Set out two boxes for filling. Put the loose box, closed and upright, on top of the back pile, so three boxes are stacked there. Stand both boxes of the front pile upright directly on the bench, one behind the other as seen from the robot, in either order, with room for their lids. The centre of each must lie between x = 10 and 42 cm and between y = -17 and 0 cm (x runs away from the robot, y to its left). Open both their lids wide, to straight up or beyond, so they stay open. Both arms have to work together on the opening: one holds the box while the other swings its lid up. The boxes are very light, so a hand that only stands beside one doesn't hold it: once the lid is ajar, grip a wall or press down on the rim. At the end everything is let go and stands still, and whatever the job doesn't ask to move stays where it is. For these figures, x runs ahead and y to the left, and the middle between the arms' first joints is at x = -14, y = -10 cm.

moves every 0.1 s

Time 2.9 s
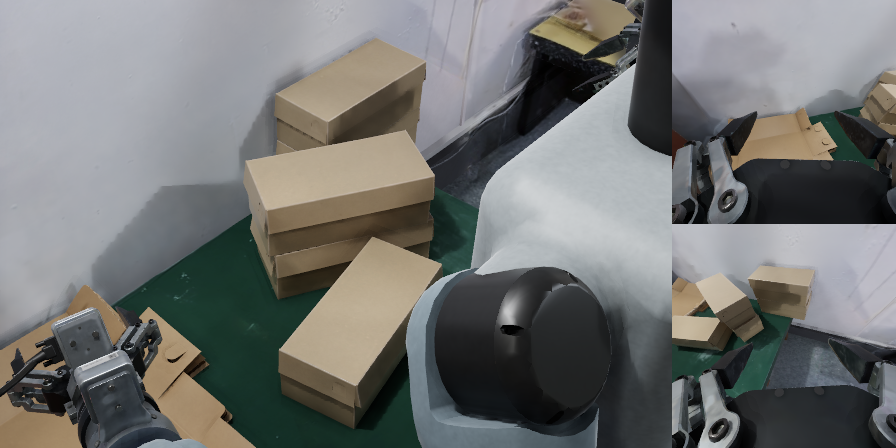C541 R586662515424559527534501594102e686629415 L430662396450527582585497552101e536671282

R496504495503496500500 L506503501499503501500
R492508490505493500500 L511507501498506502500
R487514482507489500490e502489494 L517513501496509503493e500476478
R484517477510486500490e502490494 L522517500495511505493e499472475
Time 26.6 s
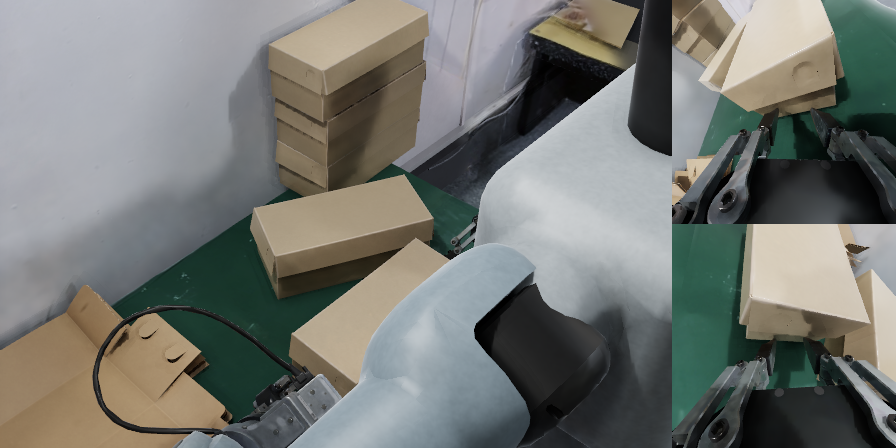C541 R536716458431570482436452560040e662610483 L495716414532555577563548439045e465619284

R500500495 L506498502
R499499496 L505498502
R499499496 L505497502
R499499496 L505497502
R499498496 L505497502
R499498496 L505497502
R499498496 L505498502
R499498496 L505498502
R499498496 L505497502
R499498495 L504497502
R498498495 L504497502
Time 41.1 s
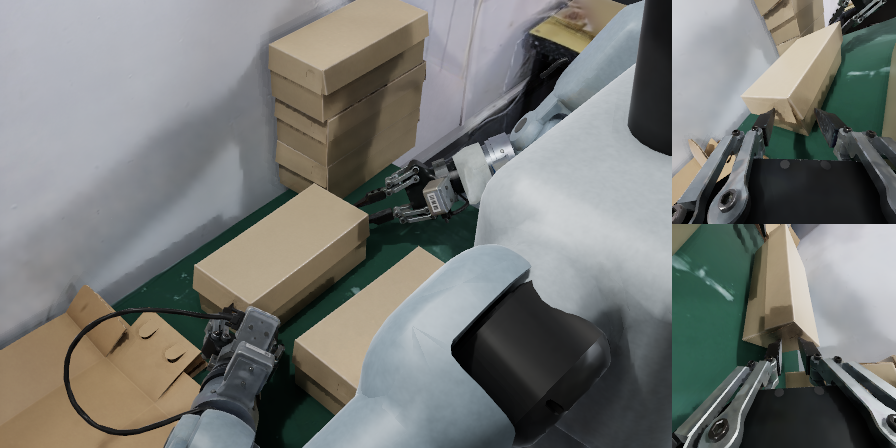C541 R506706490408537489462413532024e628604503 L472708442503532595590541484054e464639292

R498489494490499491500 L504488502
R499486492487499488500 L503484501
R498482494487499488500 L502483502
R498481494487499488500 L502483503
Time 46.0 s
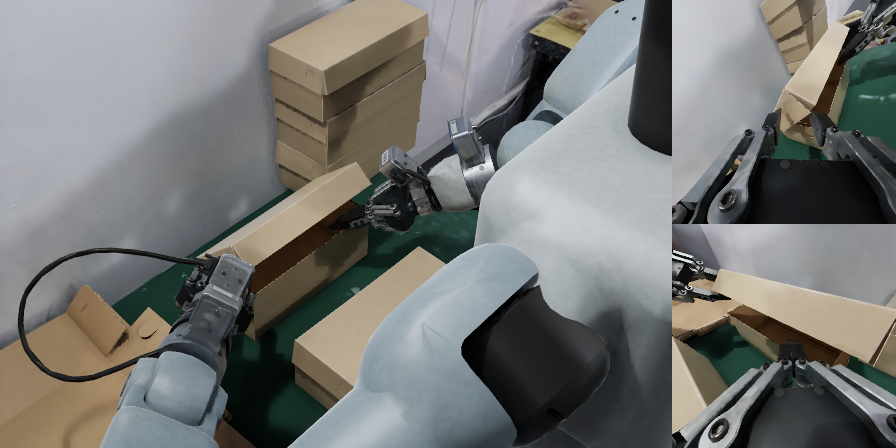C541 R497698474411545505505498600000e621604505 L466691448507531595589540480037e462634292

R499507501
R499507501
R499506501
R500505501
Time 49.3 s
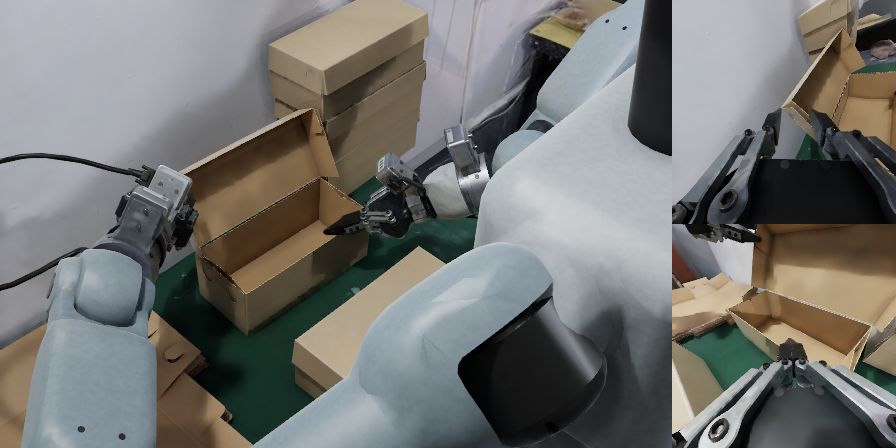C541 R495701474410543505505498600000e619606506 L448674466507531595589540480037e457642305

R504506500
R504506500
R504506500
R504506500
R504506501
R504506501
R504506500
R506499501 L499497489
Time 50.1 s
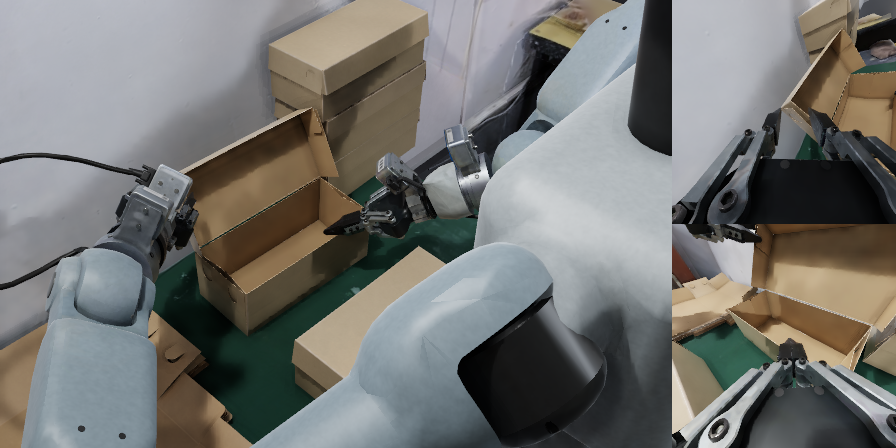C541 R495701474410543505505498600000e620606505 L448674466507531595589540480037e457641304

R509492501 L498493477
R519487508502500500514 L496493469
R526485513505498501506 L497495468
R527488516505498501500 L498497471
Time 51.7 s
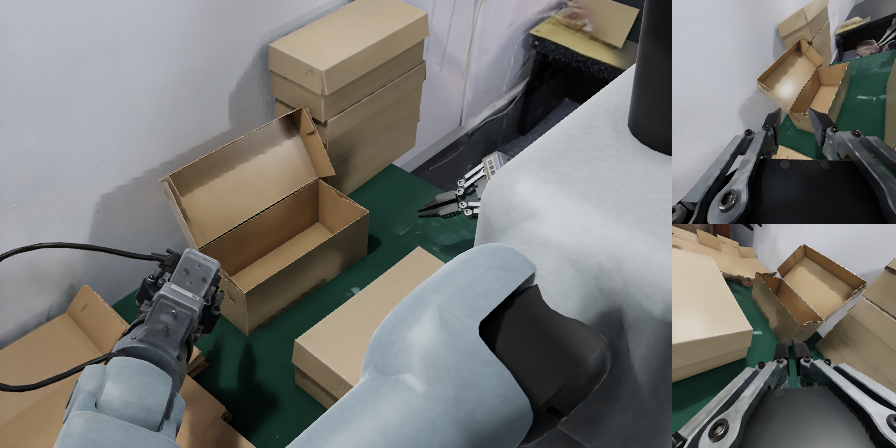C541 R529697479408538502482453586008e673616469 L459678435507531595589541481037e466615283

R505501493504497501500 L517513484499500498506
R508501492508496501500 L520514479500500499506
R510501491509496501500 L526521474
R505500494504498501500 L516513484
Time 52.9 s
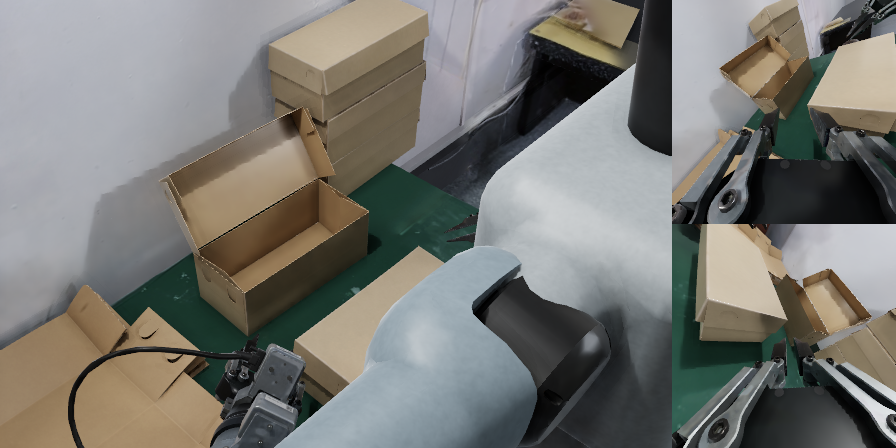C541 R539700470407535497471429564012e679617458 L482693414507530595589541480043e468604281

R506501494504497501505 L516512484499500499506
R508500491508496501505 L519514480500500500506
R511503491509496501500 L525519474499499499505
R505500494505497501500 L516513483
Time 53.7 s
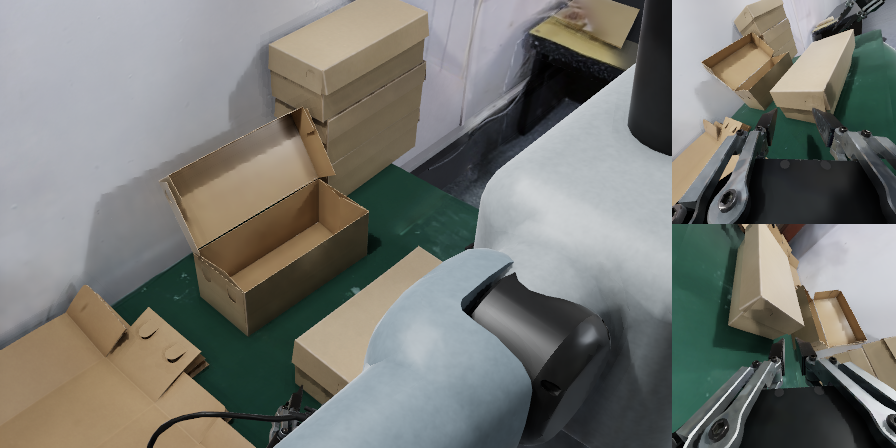C541 R546702463406534493466416542017e682616451 L495702402507530595589541481049e467606281

R506505486509495501505 L515512495
R506505487508496501500 L516512495
R504503492505497501500 L510509496
R500502495 L508507500
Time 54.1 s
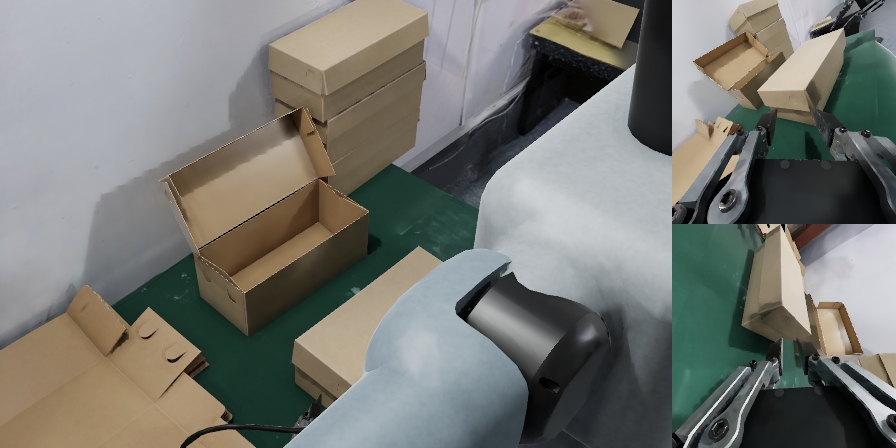C541 R548704459406534492466412532021e683617449 L501705402507530595589541481049e467611281

R498502496 L507506503
R497502496 L506504504
R496501497 L505504503
R496500498 L505503502
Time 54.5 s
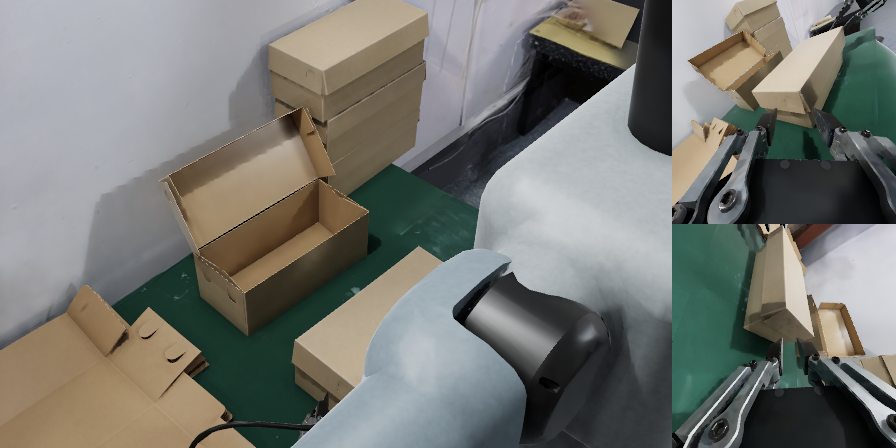C541 R547705458406533492466412532021e683618450 L503706404507530595589541481049e467614281

R497500498 L505503502
R497501497 L504503501
R497501497 L505503501
R498500497 L504503501
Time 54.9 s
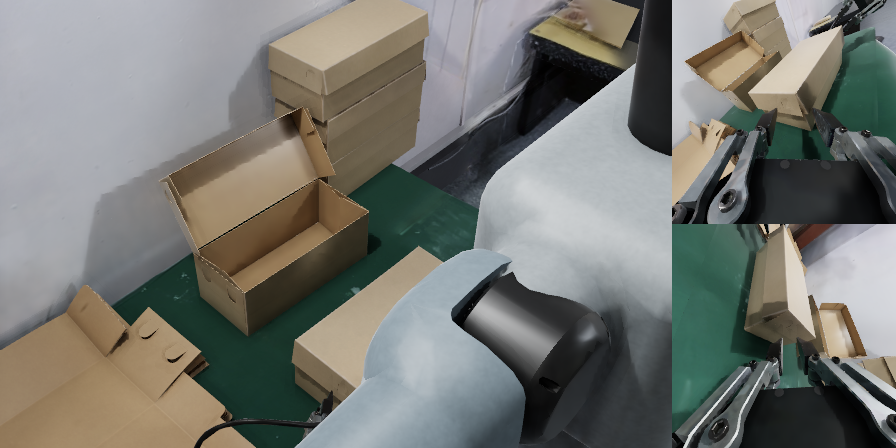C541 R546706457406534492466412532021e682618450 L504707405506530595589541481049e467616281

R498499499 L503503500
R499498499 L501502499
R499498499 L501502498
L501502498
L501502498
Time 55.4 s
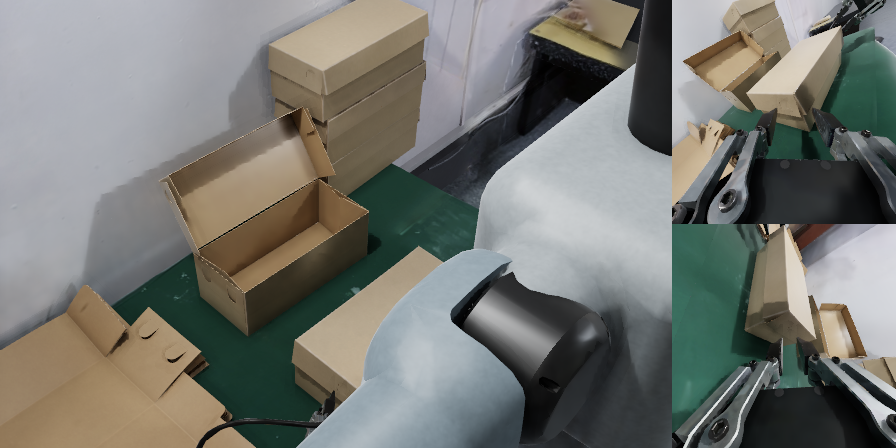C541 R546706456406533491466412532021e682619450 L504707405507530595589541481049e467617281

hold
hold
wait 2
R494500498501501500500 L502500503
R488501494 L505500507
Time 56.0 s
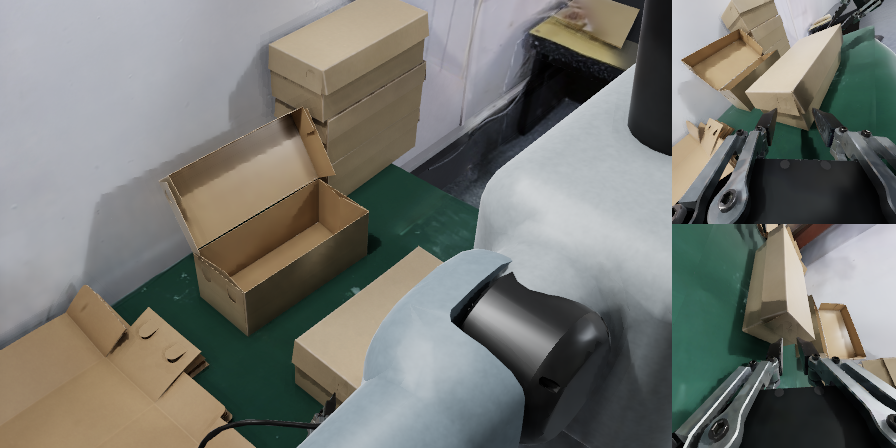C541 R545705456406533493466411531021e682619451 L505708405506531595589541481049e467618282

R490501492 L506498508
R494501493 L505497507
R496501495 L503498506
R497501495 L502498505
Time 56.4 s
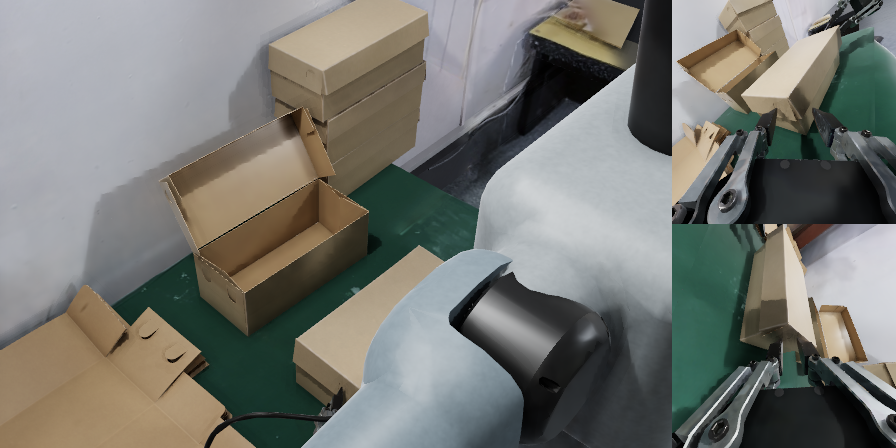C541 R542706454406533493466411531021e682621452 L507708407506531595589540481049e467619282

R499499496497500497500 L501495503
R500496495494500494500 L501493502
R500491495490499490500 L502488501
R500487495487499488500 L502485501
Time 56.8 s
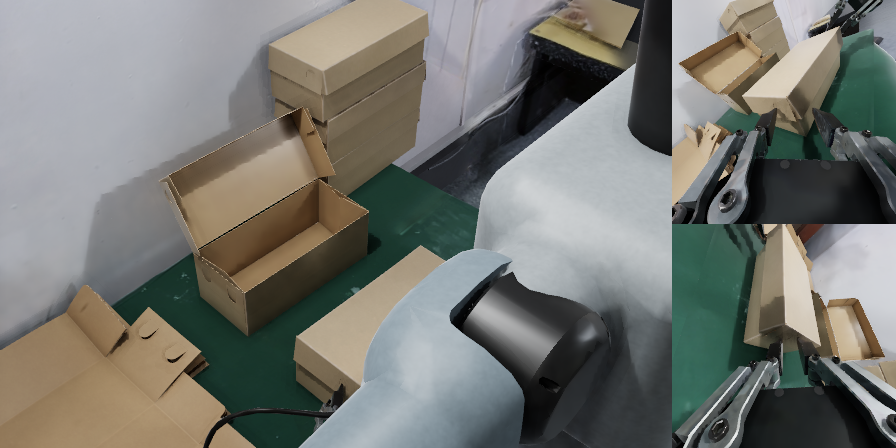C541 R543705454411544490456420541021e682617452 L507706407506531595589540481050e467618282

R499484496487498488500 L501484501
R499484496487499488500 L500484502
R498485497487499488500 L499484503
R497485499487499488500 L500484504
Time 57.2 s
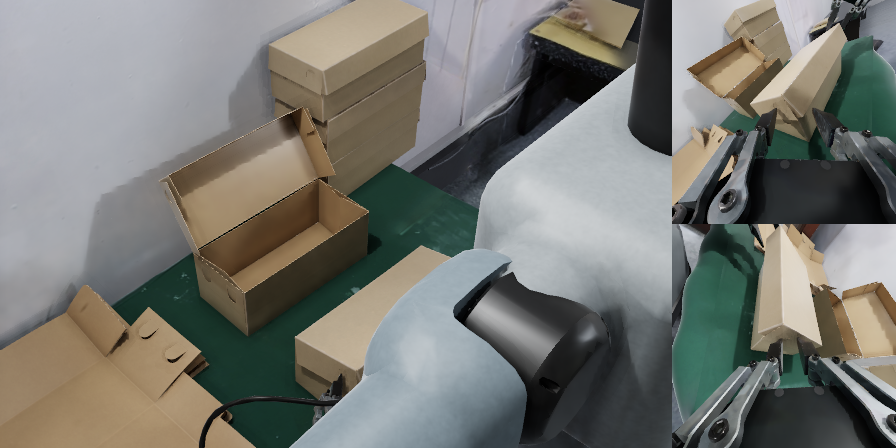C541 R543700453421557479442441556021e681613454 L506701407506531595589540481050e467613281

R496486500488498487500 L499484505
R496486501488498487500 L498484505
R495485502488499488500 L497484506501501500495
R495486503488499488500 L497483506501501499495
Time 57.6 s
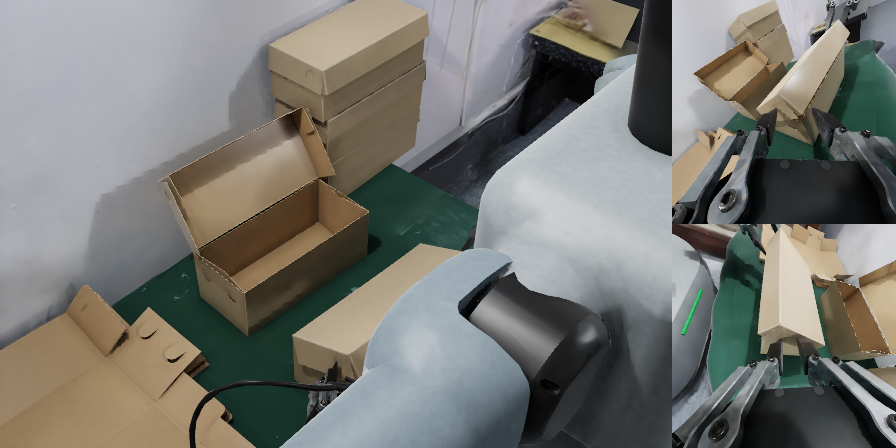C541 R543695453434567466432466565021e677613463 L505696408506532595590540481048e467608281

R495488504488499489500 L496483507501501500491
R495489505489499489500 L497484507501501500493
R497492504491499491500 L498486507501501500493
R496493504493499493500 L498488506501501500495
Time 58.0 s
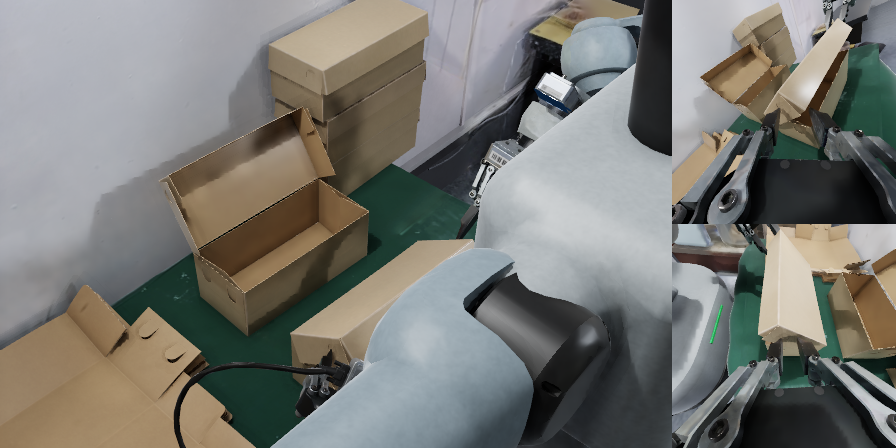C541 R541691454444570456428486568021e670613474 L502692409506532595590540481039e468604281

R498496502496500496500 L500491504
R499498501 L502494503
L503496502
L502496502
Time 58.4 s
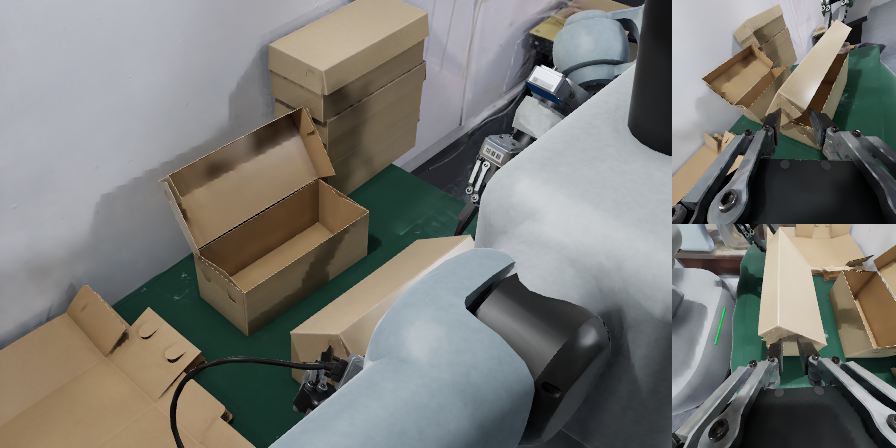C541 R541691455446571454428489569021e668612476 L502691410506532595590540480037e468603281

L502496502
L502496502
L502497502
L502498502
L502498501
L502498501
L502498501
L502498501
R504500500499503501500 L501498500
R508500501498507503500 L499498499
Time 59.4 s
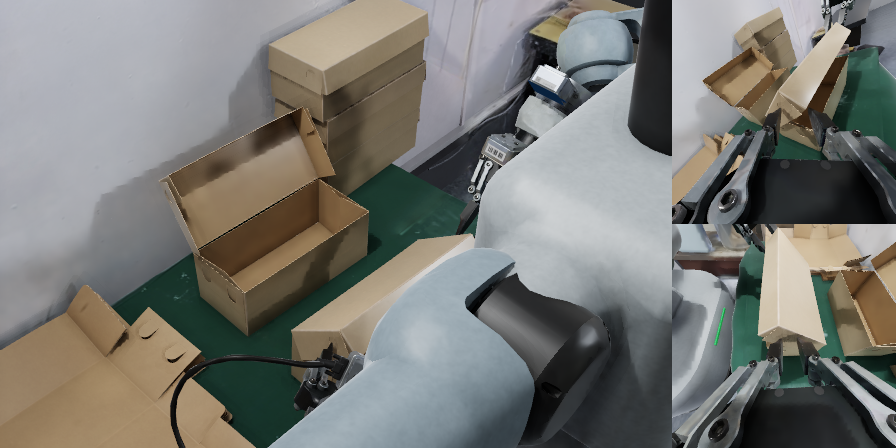C541 R542690455444570456430489571021e671613472 L503690410507531595590540480037e468603281

R512501498497512504496 L497501504501501500500
R514504496496515504500 L495504510500502501500
R512505492495516505494 L494504511
R511506491495516505500 L493503509501501501500
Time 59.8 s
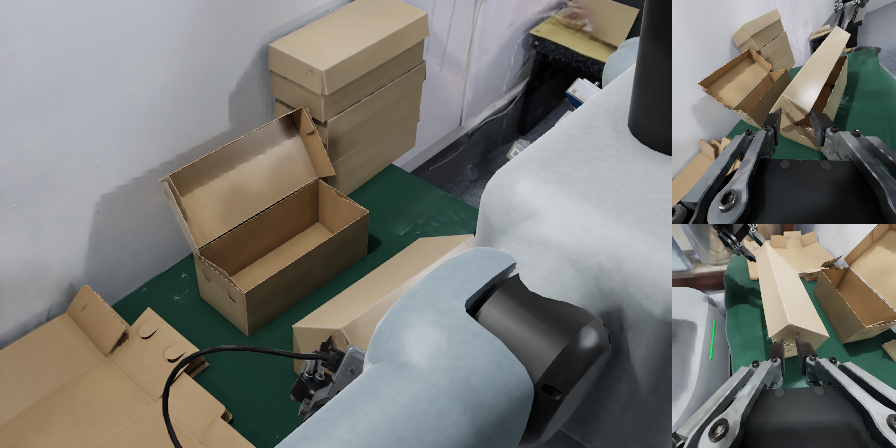C541 R546691454430563466448488585016e681615455 L502691413510530595589540478037e468606281

R510506489495516504494 L495503504
R509506488495516504500 L495502501
R508506486495516505495 L497501500
R507507486495516505500 L497501500
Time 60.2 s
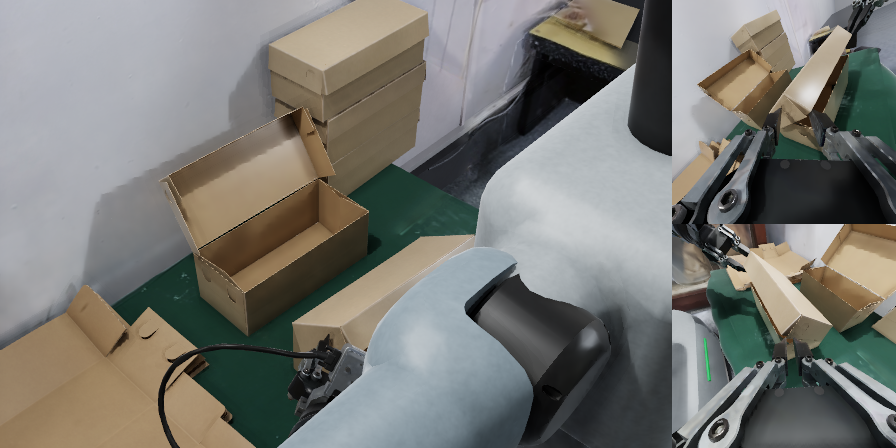C541 R549693451419556480470490595010e687613436 L501691414510530595589540478037e467607281

R504507485495516505500 L497501500
R501507484495516505500 L497501500
R492509480494516505500 L498501500
R484510477494516505500
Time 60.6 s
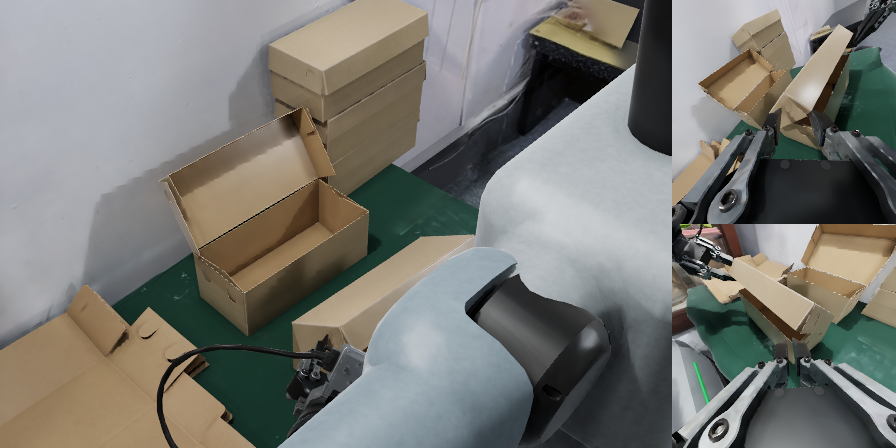C541 R548696446413549498494494600008e688614423 L501692414510530595589541478037e467607281

R474507477495513505492
R471505481496510504492e496538489
R473503486497507503500e494538488
R483502491497505502500
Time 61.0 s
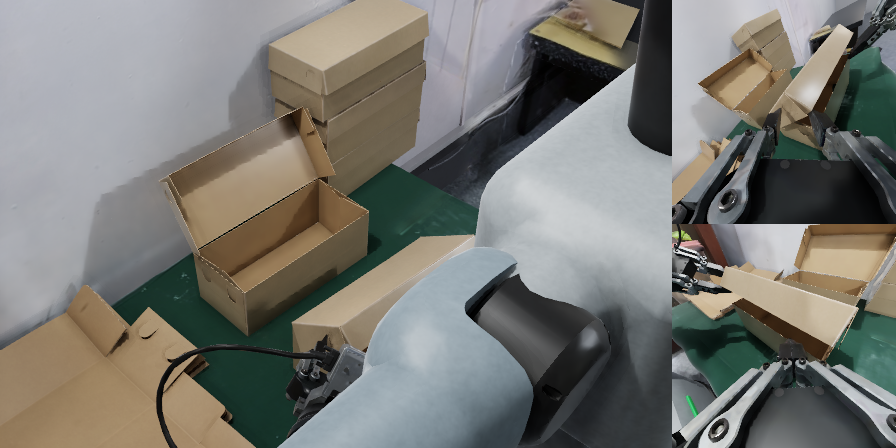C541 R538698440411545508508498600000e687626419 L501692414510530595589541478037e467607281

R486501496
R486501500
R486500502
R492500501
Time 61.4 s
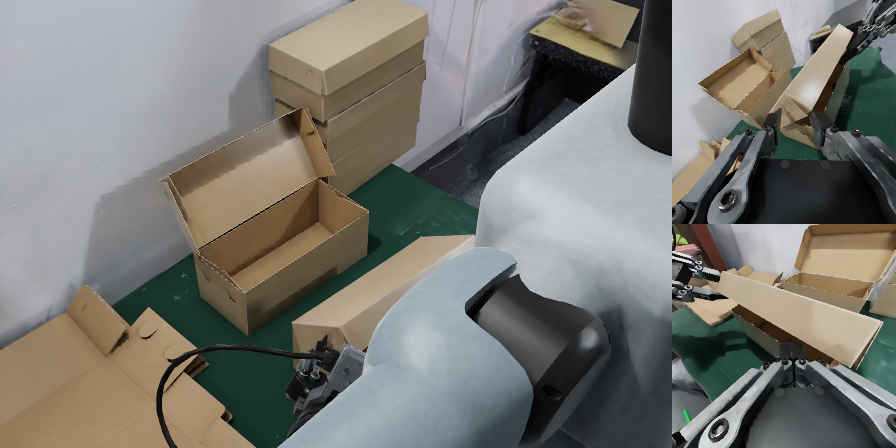C541 R533698439411545508509499600000e685634419 L501692414510530595589541478037e467607281

R497504500
R499508500
R500510501
R501509501
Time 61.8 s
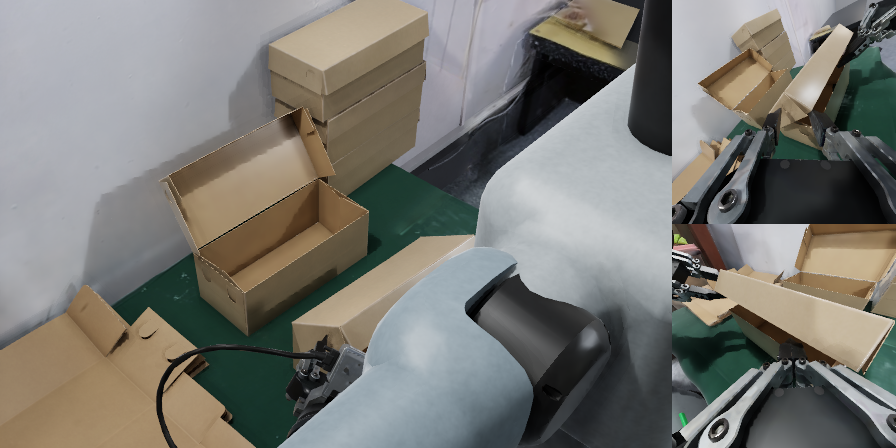C541 R532700440411545508509499600000e684636419 L501692414510530595589541478037e467607281

R501508500
R501508499
R502510499
R503511500
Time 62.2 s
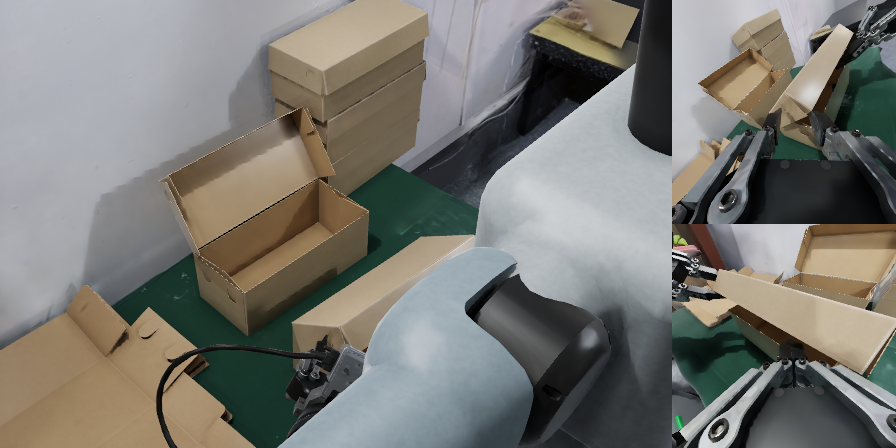C541 R531700440410543508509499600000e684637419 L501692414510530595589541478037e467607281

R504510500
R504510499
R504510499
R504510499
R505510499
R505509499
R505509499
R504510499
R504510499 L497493505499501500500
R505509499 L494486511
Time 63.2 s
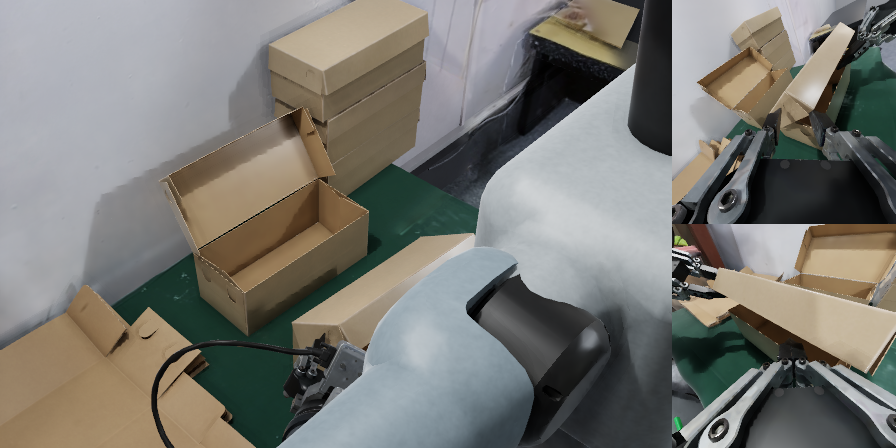C541 R531700440410543508509499600000e684637419 L500691415510531594589540477037e468606281

R505509499 L490473517500502500500
R505510499 L487467520
R504510499 L482467524
R504509499 L480471525
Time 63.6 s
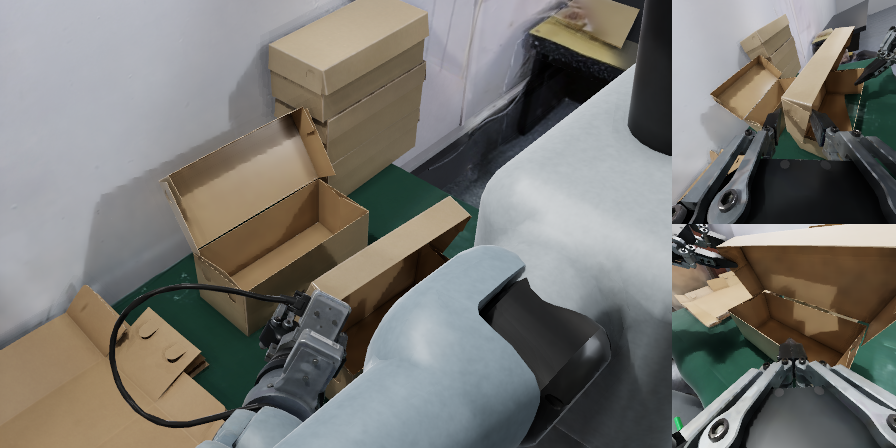C541 R531700440410543508509499600000e684637419 L493680423512532594589538476037e469603280

R505509499 L481480523
R505510499 L484487520
R505510499 L486493515
R505510499 L489495511
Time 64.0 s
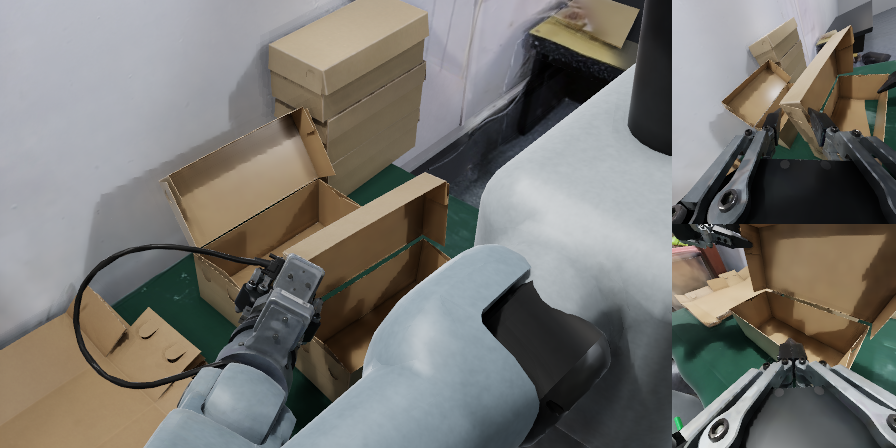C541 R531700440410543508509499600000e684637419 L487675430512531594589539476037e468607280

R505509499 L492496509
R504509500 L493498507
R504509500 L495499506
R504509500 L495500505
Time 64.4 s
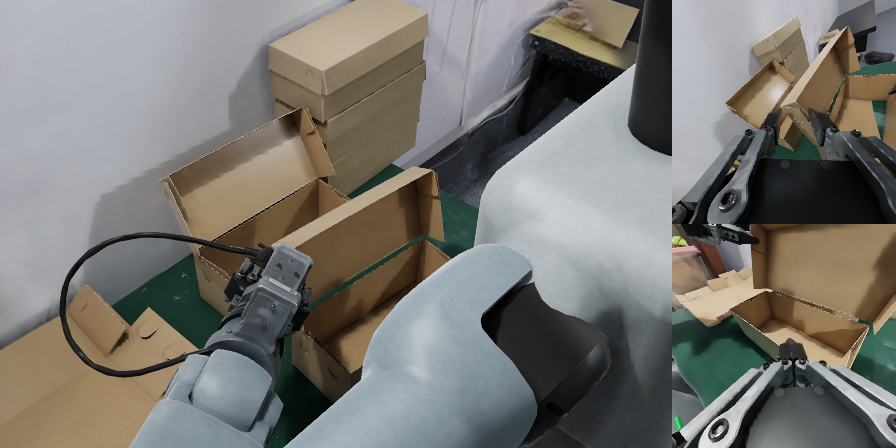C541 R531700440410543508509499600000e684637419 L484674433512531594589540476037e467610281

R504509500 L495500505
R504509499 L495500506
R504509499 L496500505
R504509500 L498500502
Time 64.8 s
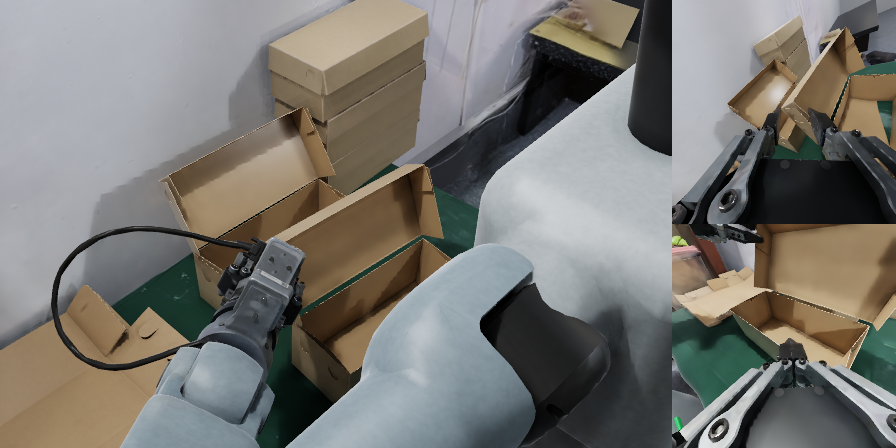C541 R531700440410543508509499600000e684637419 L483674435512531594589540476037e467612282

R504509500
R504509499
R504509499
R504509499
R504509499
R504509499
R504509499
R506501500500500498514 L499496488
